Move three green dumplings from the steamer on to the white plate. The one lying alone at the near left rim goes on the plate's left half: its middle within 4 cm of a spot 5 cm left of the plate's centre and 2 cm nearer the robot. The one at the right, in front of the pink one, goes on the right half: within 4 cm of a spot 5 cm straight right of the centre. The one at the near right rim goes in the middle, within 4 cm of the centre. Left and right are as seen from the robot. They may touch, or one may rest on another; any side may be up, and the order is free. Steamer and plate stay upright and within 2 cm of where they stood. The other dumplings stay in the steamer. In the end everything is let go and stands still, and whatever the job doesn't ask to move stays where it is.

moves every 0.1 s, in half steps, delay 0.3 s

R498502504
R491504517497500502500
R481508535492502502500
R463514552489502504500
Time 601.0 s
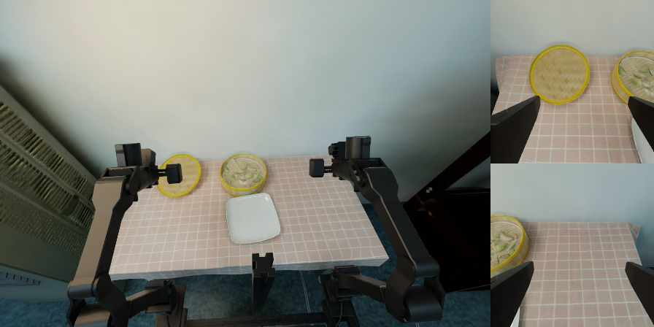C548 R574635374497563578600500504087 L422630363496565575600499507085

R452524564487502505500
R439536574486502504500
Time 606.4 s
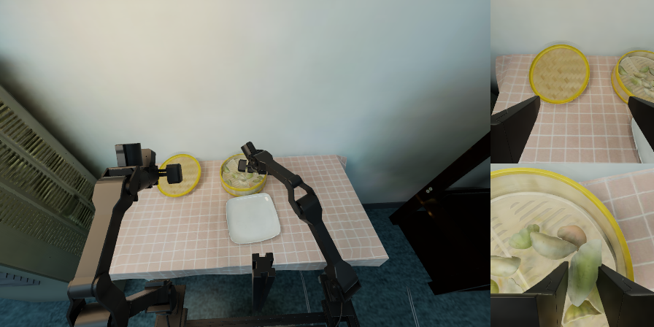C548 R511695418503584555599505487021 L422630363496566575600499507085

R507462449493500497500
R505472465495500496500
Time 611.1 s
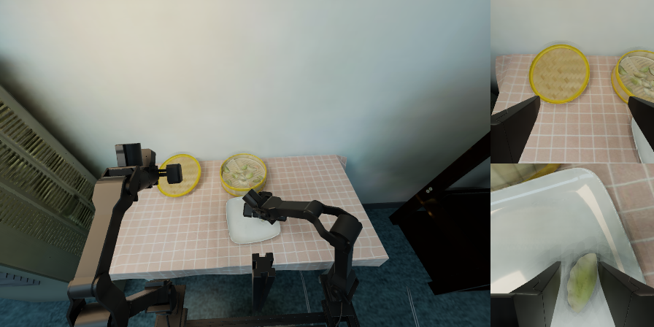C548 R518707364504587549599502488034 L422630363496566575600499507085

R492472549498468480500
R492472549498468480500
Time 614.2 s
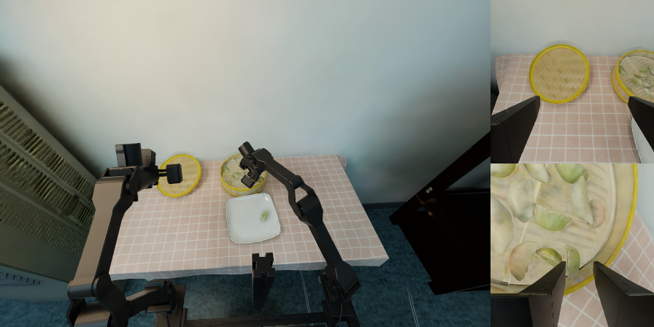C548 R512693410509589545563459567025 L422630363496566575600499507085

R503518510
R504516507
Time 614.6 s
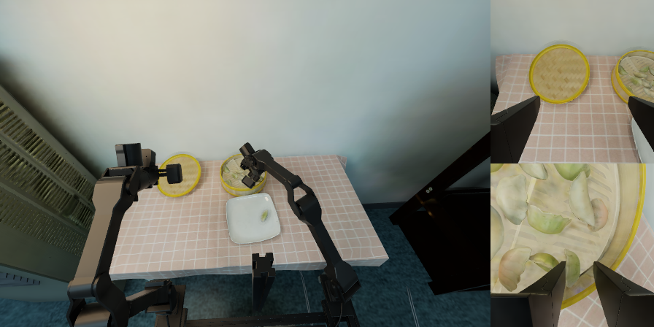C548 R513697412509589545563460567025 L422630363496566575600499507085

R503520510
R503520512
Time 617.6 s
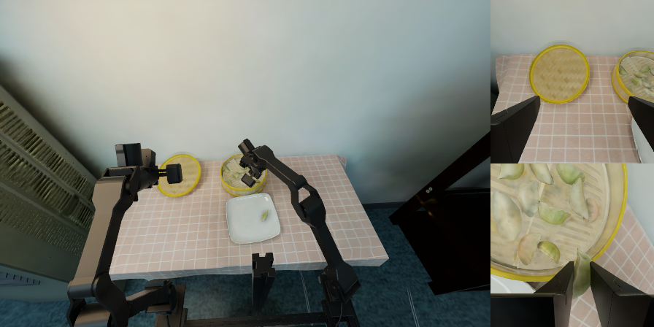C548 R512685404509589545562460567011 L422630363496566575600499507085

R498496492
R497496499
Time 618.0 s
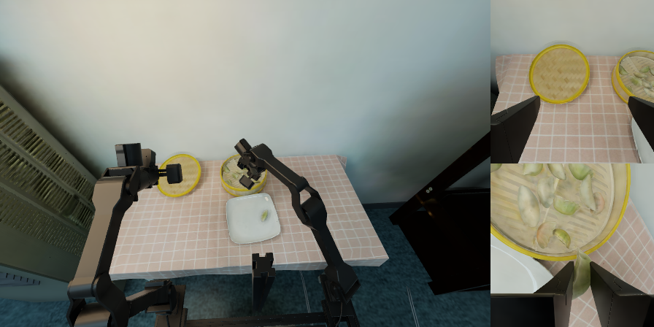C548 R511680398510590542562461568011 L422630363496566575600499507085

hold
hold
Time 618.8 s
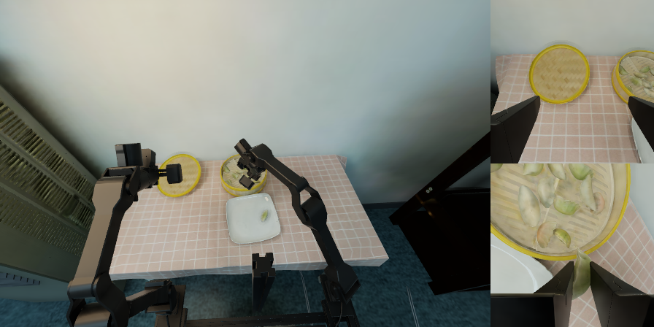C548 R511680398510590543562461568011 L422630363496566575600499507085

R470542453
R466550439497500502500
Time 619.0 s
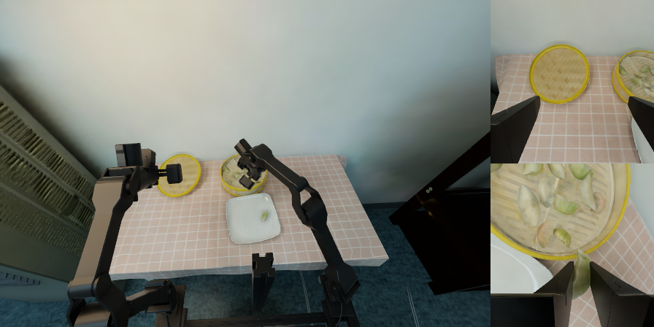C548 R511680397510590543562461568011 L422630363496566575600499507085

R468558426
R474564418497500499500
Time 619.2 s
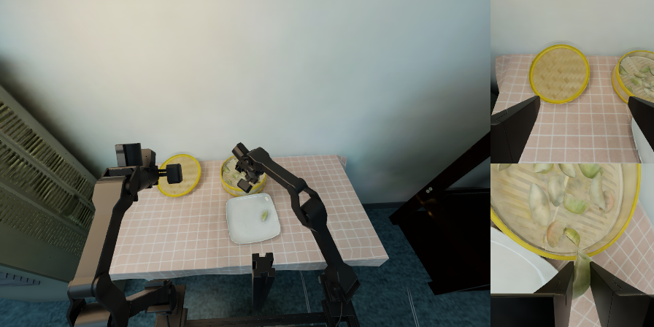C548 R508683394511590542562461568011 L422630363496566575600499507085

R480564412
R489564411
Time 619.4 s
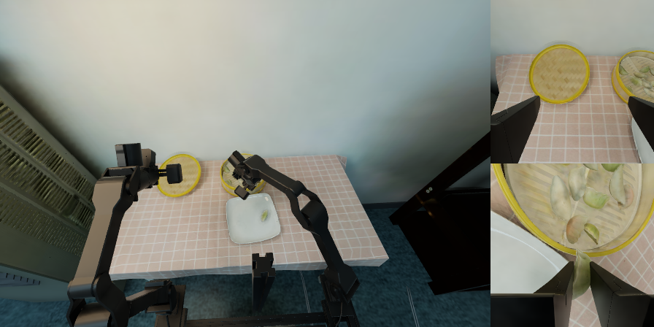C548 R505688387510591541562462568011 L422630363496566575600499507085

R499556419497500499500
R504548428
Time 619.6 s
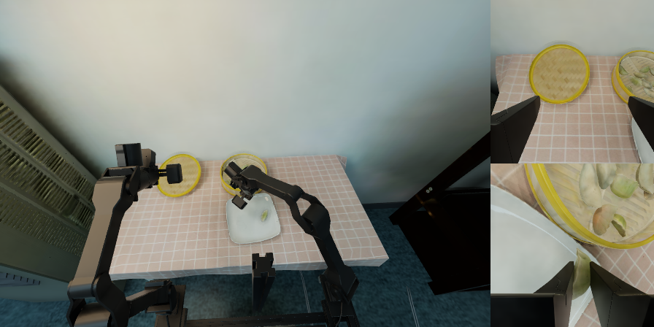C548 R503694378510591541562462569011 L422630363496566575600499507085

R508536447
R504522467
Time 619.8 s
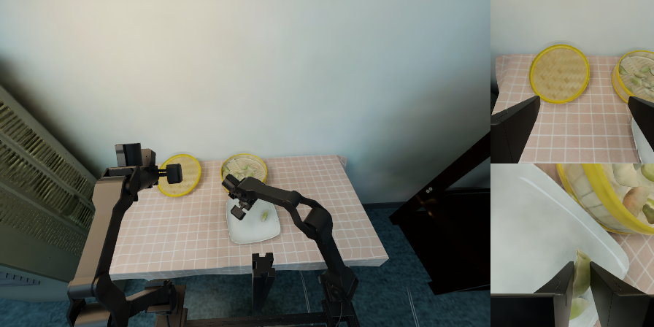C548 R502700370511591540562462569011 L422630363496566575600499507085

R502508487
hold
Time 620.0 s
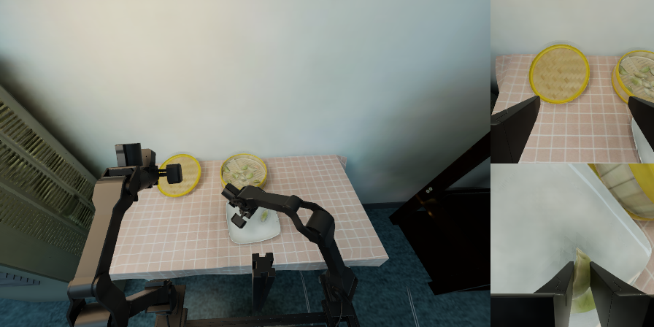C548 R503704363511591540562462569011 L422630363496566575600499507085

hold
hold
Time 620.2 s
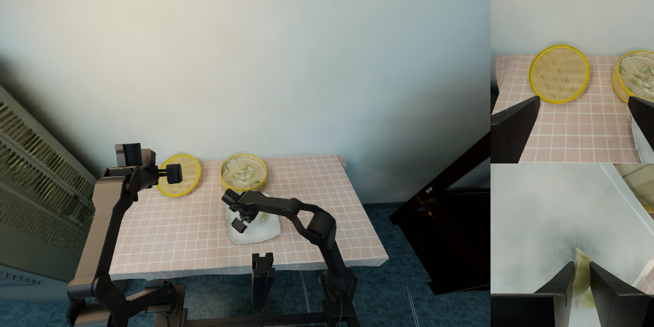C548 R503706360511591540562462569011 L422630363496566575600499507085

hold
hold
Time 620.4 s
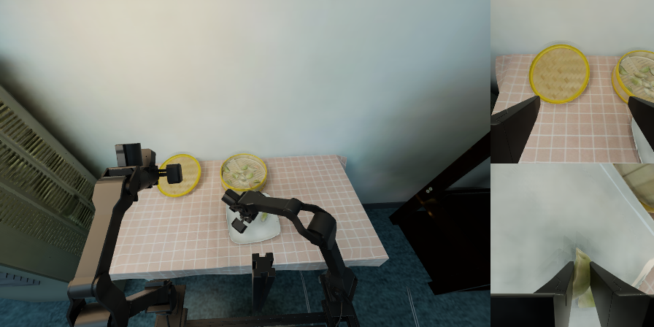C548 R503706360511591540562462569011 L422630363496566575600499507085

hold
R501506502
R500514500
R500516500
R502516499
R500512500
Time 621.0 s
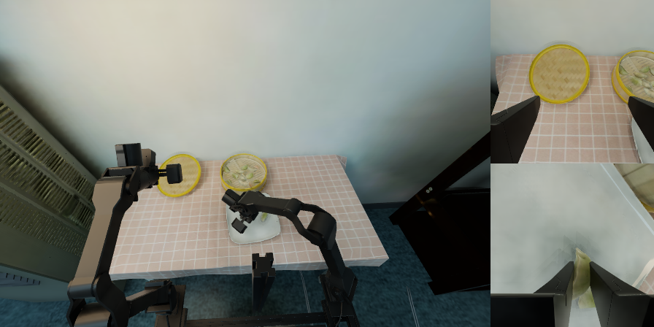C548 R503706360511591540562462569011 L422630363496566575600499507085

R501512502
R500506500500498500514
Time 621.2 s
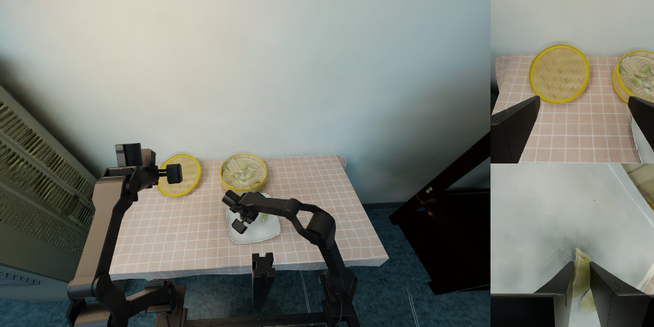C548 R503708360511591540562462569011 L422630363496566575600499507085

R498502501500500500514
R499500498500500500508
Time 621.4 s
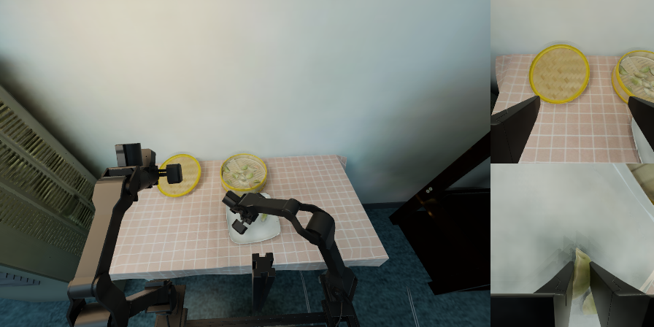C548 R503710360511591540562462569011 L422630363496566575600499507085

hold
hold
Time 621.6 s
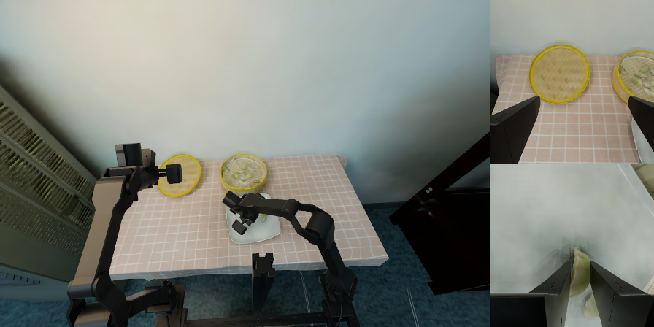C548 R503710360511591540562462569021 L422630363496566575600499507085

hold
hold
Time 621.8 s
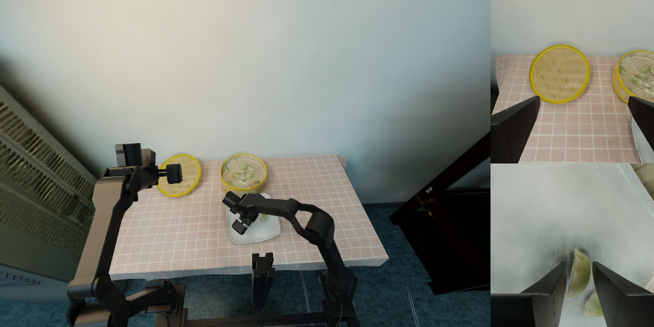C548 R503710360511591540562462569024 L422630363496566575600499507085

R484484505
R471466510
R464452529498498513500
R466448548498498524500
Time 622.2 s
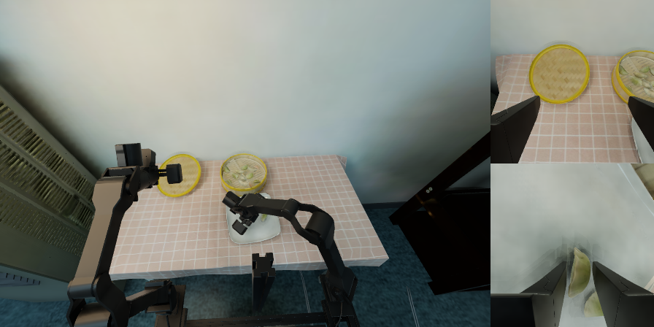C548 R503709360511591540562462569024 L422630363496566575600499507085

R474452562496500533500
R477452567496498537500
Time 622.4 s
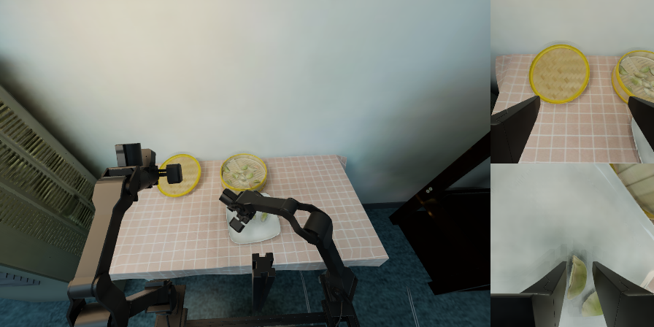C548 R499705362510591540562463569024 L422630363496566575600499507085

R480456568495498538506
R481454570496498537506
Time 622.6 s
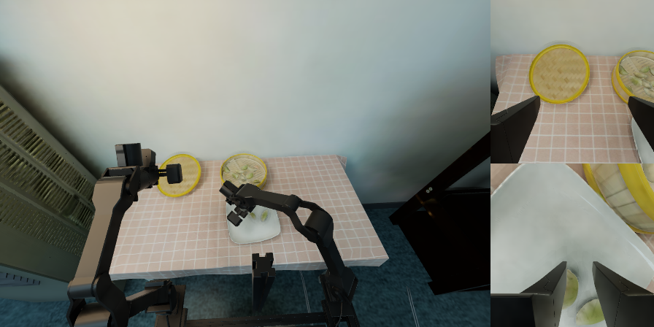C548 R496701367501592539565470569024 L422630363496566575600499507085

R482454571496498537505
R481456570496498540500
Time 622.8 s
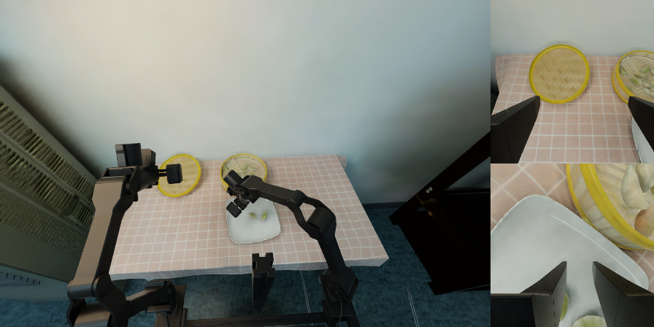C548 R494696374489592538569480569025 L422630363496566575600499507085

R481458565496498537500
R483460561497498534500
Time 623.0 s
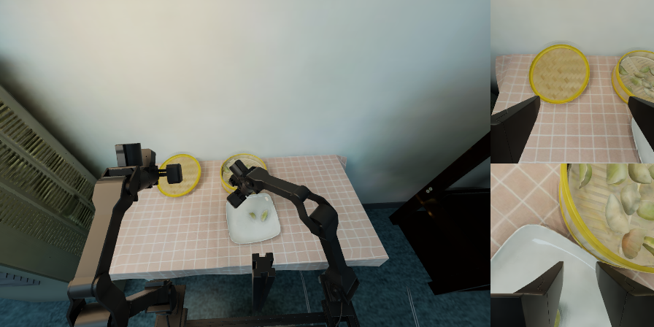C548 R492691383475590536572492569030 L422630363496566575600499507085

R486470543496498525500
R491480531497498518500
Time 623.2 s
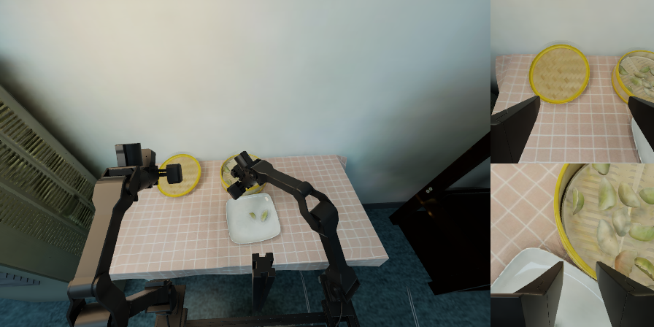C548 R491688389465587535572500570030 L422630363496566575600499507085

R495492515498500508500
R498498504
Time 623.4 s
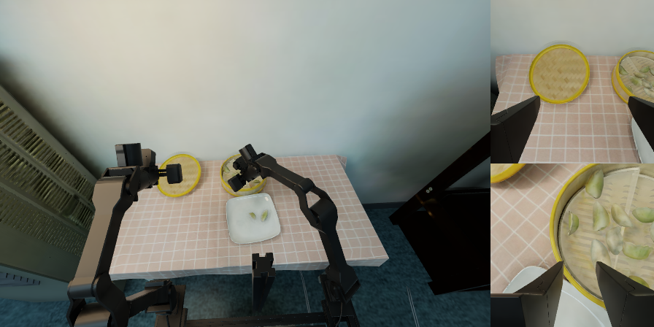C548 R489684394456583534571509570030 L422630363496566575600499507085

hold
hold
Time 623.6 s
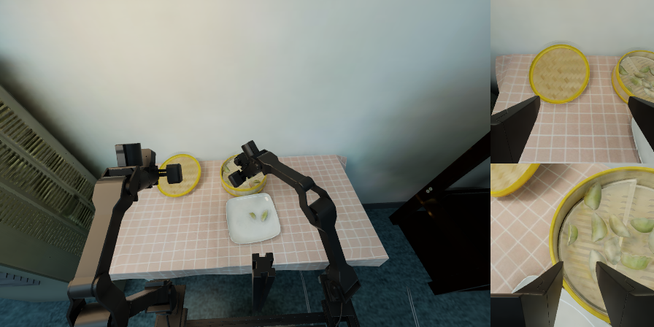C548 R489682397452581534571513570030 L422630363496566575600499507085

hold
hold
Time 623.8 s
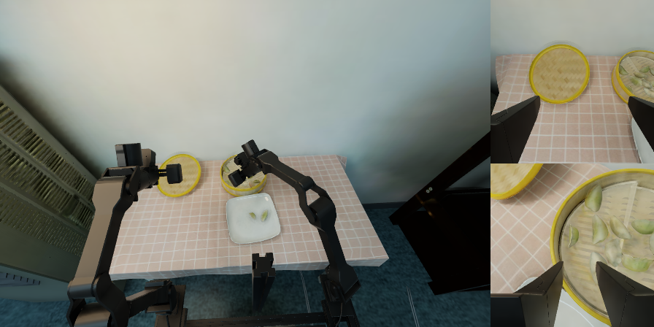C548 R488682397451581533570514570030 L422630363496566575600499507085

hold
R493510504500500500496
R486518508
R486522511
R486520511
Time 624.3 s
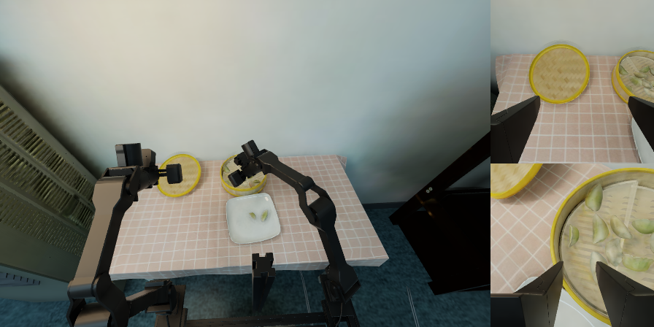C548 R488683397451581533570514570029 L422630363496566575600499507085

R485522509500498500500
R482522509
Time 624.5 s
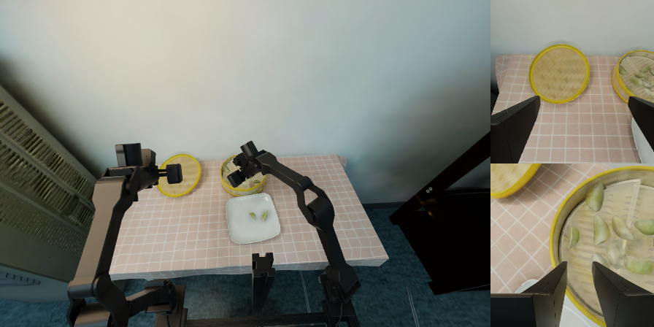C548 R487686398451581533570514570026 L422630363496566575600499507085

R490514506
R489514509
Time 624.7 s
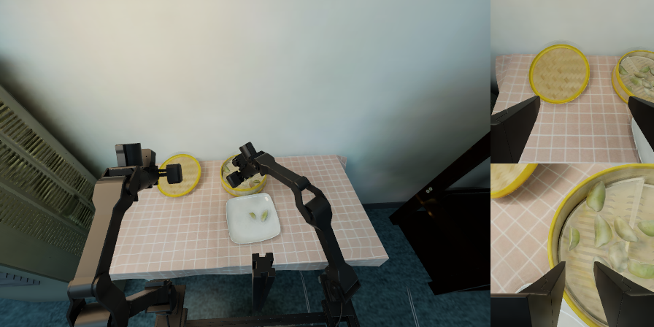C548 R485688399451581533570514570026 L422630363496566575600499507085

R487518510
R483522510501498502500
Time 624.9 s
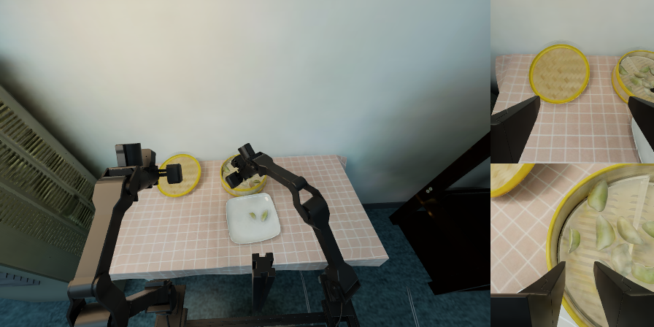C548 R484690400451581533570514570026 L422630363496566575600499507085

R487514505
R488514507
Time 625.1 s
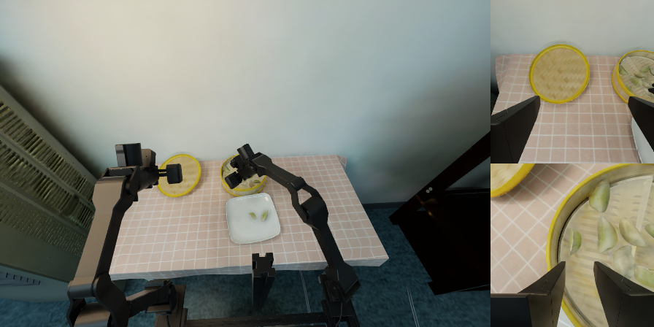C548 R483691401451581533570514570026 L422630363496566575600499507085

R486518508
R483522510
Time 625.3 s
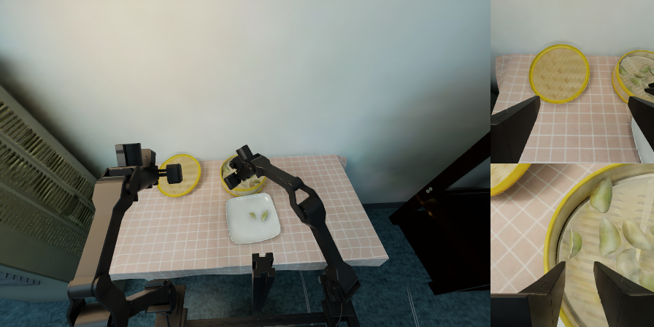C548 R482693401451581533569514571026 L422630363496566575600499507085

R489516504
R490512506
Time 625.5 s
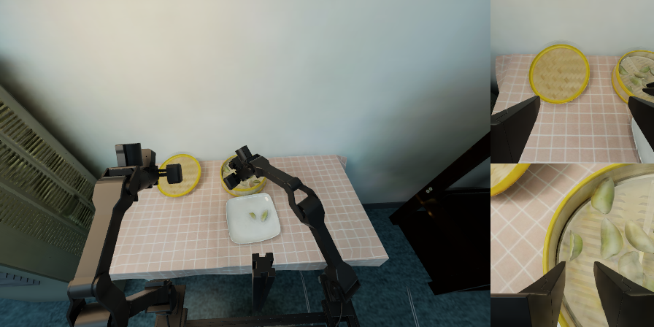C548 R481694402450580533569514571026 L422630363496566575600499507085

R485516509
R490514506
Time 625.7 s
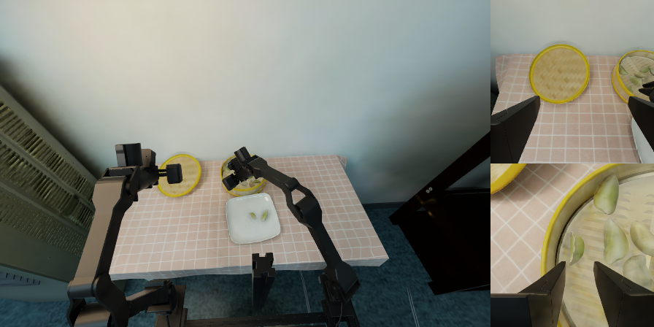C548 R479697402450581532569514571026 L422630363496566575600499507085

R492512507
R491514508
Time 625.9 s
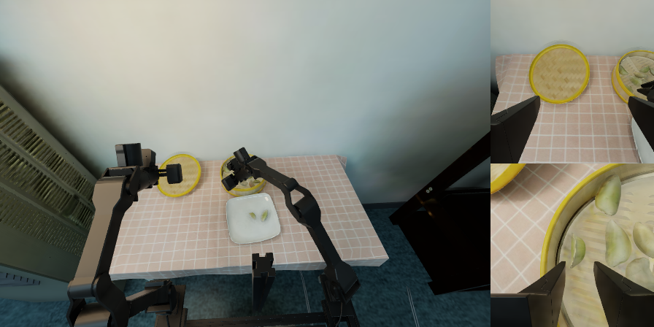C548 R478698403450580532569514571026 L422630363496566575600499507085

R486516508
R486518508
